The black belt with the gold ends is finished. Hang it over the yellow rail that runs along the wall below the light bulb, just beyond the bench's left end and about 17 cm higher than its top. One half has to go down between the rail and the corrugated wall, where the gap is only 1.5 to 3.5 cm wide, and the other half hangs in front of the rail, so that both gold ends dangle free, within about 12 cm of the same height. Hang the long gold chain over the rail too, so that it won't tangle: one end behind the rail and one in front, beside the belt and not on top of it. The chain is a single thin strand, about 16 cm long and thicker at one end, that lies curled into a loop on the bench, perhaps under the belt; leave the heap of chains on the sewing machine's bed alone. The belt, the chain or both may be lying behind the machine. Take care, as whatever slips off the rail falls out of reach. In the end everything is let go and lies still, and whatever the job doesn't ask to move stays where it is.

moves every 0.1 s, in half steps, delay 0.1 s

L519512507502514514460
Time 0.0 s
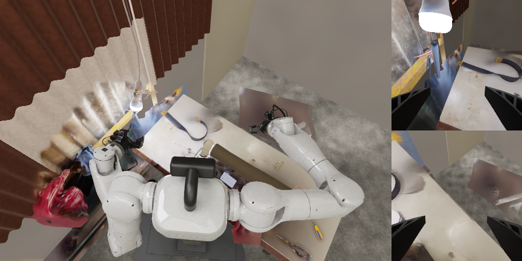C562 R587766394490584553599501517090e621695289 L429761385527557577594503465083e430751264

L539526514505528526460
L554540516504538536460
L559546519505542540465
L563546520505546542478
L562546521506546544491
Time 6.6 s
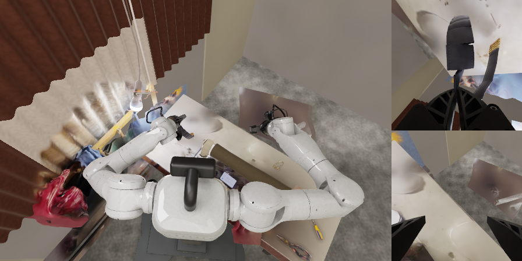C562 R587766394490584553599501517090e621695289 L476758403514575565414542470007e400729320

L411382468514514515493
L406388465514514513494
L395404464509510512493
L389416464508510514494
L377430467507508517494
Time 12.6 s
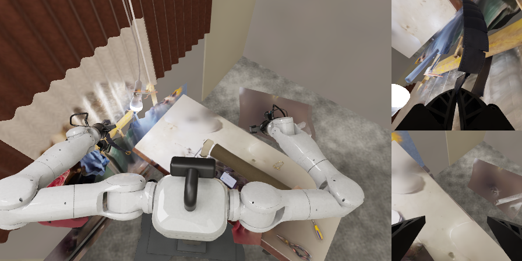C562 R587766394490584553599501517090e621695289 L396753391503574568405524478007e381661281

L491552496490478503494
L490550501490478501494
L495528503494486500494
L489522505494484500494
L481522507492478500494
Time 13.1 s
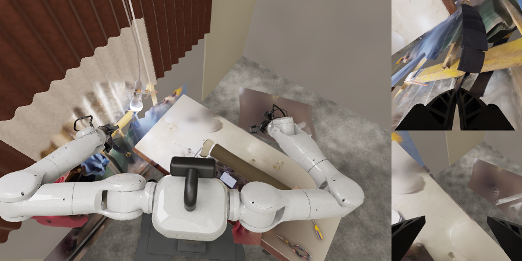C562 R587766394490584553599501517090e621695289 L394763390492579561410521461007e378668286

L483518507492484502494
L478516504493486504494
L474518503492486502494
L471518502494486502494
L468514498495486503494
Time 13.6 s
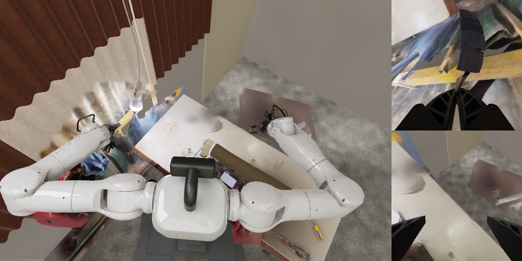C562 R587766394490584553599501517090e621695289 L394767392487582556415520452007e377673290

L466514497495488505494
L466514497495490505494
L466514497495492505494
L464514495495492505494
L464512495498492507494
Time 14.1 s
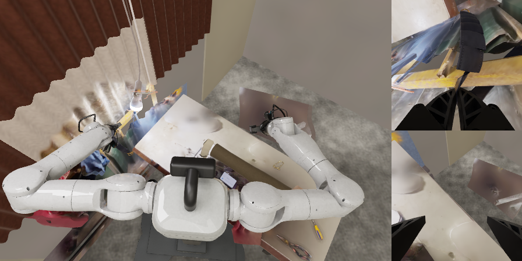C562 R587766394490584553599501517090e621695289 L394769393487583554417520449007e376676292

L464508495498492507494
L464504495498492507494
L464504495498492507494
L463504493498492507494
L463504493498494507494
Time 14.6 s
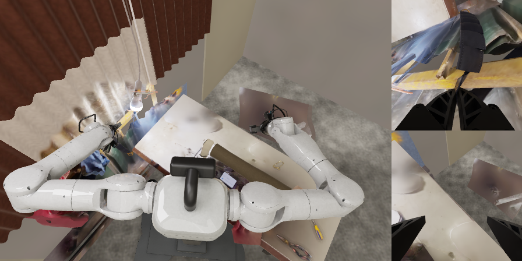C562 R587766394490584553599501517090e621695289 L394770393487583554417520448007e376677293

L463504493498494507494
L465504493498494507494
L465504493498494507494
L463504493498494507494
L463504493498494507494
L463504493498494507494
L465504493498492507494
L465502493498492507494
L472502495499494504494
L481502497499496504494
L487500497499498502494
L493500498500500500494
L493500498501500502521
L491500498501498502521
L493502498499498502516
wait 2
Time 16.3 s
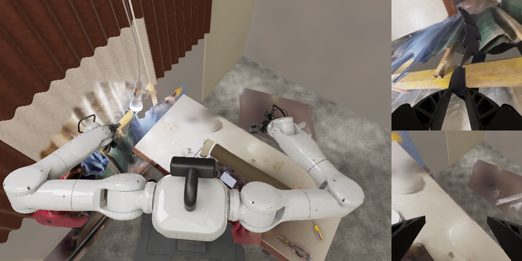C562 R587766394490584553599501517090e621695289 L393770393486583554417520447027e376676292

hold
hold
L502486491
L506472484
L509464479
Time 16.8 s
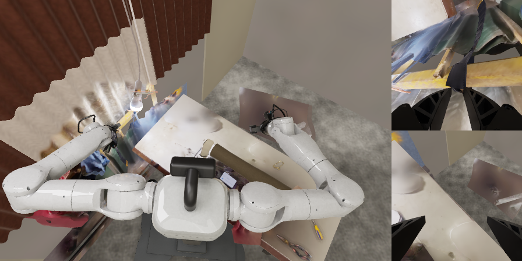C562 R587766394490584553599501517090e621695289 L393768391485583553417519447027e377674291

L511464478
L513454470
L517444462
L514448467
L511458472
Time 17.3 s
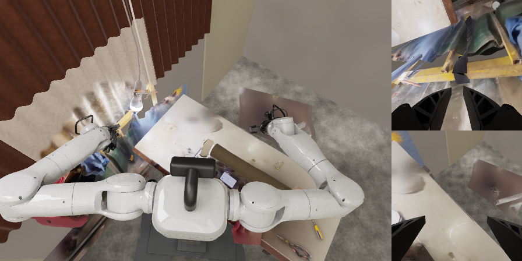C562 R587766394490584553599501517090e621695289 L397757384486583553417519447027e379666284

L506478484
L503490495
L504498499
hold
hold
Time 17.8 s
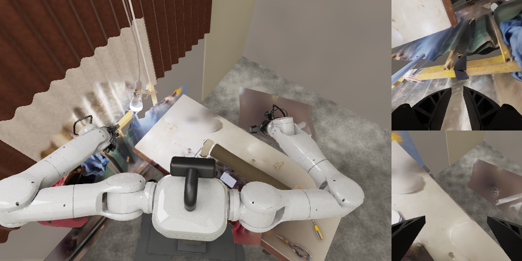C562 R587766394490584553599501517090e621695289 L397755382485583554417519447027e380663281

hold
hold
hold
hold
hold
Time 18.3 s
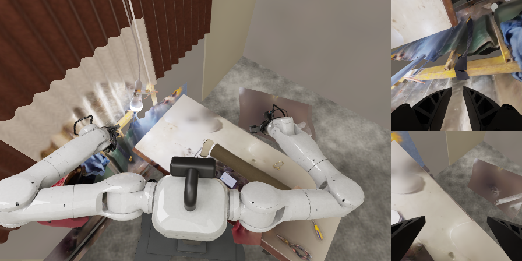C562 R587766394490584553599501517090e621695289 L398754382485583554417519448027e380663281

hold
hold
hold
hold
hold
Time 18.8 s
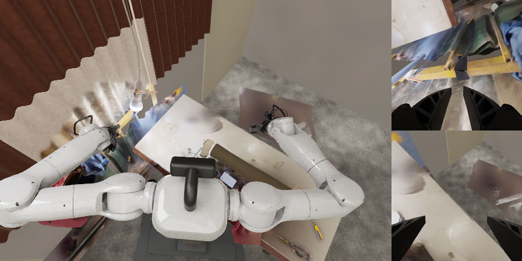C562 R587766394490584553599501517090e621695289 L398754382485583554417519448027e380664282

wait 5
L508520490502498508507
L517542479502494516507
L539586460500494525500
L548610454503492532500
L545640461505492528500
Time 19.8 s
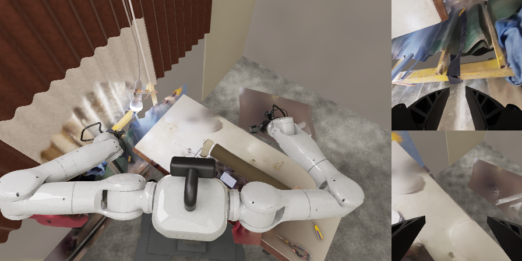C562 R587766394490584553599501517090e621695289 L399766377463574556419505441034e378675290

L531656477510494522500
L507652488511494518500
L497638497514494513500
L492600500511496509500
L495572497506498507500
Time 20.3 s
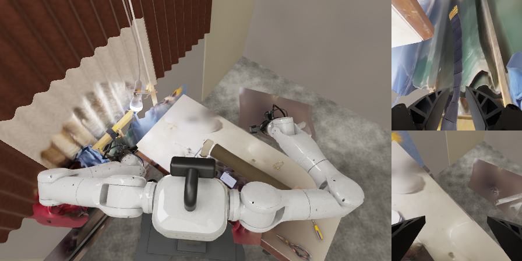C562 R587766394490584553599501517090e621695289 L400797377449559563422500437034e380706302

L498536499e512538492
L501516496e506518490
L501506496
L501504498
hold
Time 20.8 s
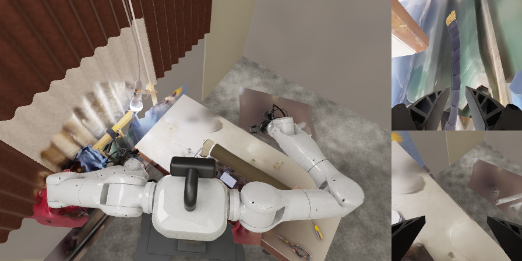C562 R587766394490584553599501517090e621695289 L399801376448557564422500437034e382713302

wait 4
L491512513
L483520523
L483516521
L486510518
L488512518
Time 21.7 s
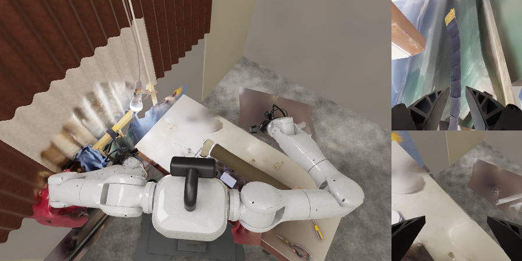C562 R587766394490584553599501517090e621695289 L397805380449557564422500437034e383715303

L488510516
L491506513
L493504512
L495504512
L494504510
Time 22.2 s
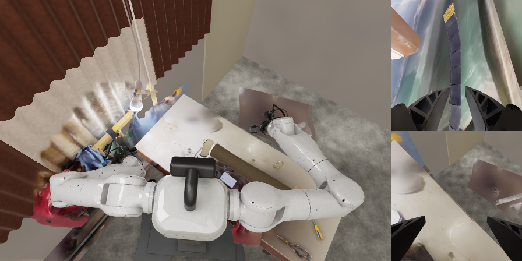C562 R587766394490584553599501517090e621695289 L394807383448557564422500437034e383716303

L494504508
L494504510
L496502507
L499500504499498498466
L501500504499498498466
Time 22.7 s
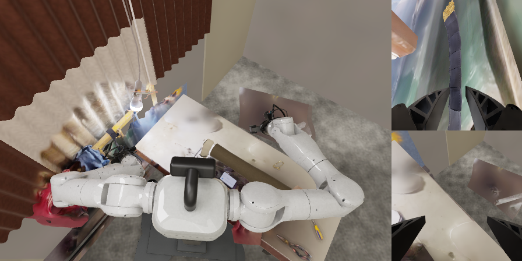C562 R587766394490584553599501517090e621695289 L393808384448558563422500437021e384717303

L501498504500500500480
L501498504500500500495
L499496502
hold
hold
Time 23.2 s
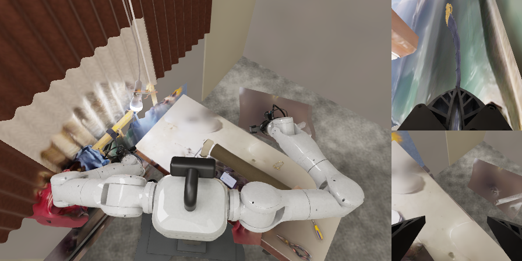C562 R587766394490584553599501517090e621695289 L393808384448558563422500437004e384717304

hold
hold
hold
hold
hold
